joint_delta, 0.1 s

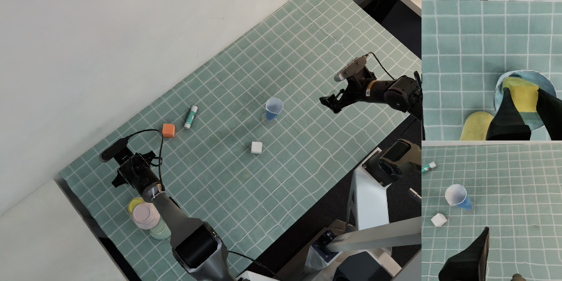R joints 1 55 -43 1 46 0, 254 -286 198, 55 0 -83, 0 -100 0, 100. L joints 0 118 -93 1 50 -2, 486 299 80, 31 0 -95, 0 -100 0, 33. Camera 150 282 1161, 22 -19 -96, -65 -76 0

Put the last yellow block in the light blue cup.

R500500500500500500501 L494466460501570498502
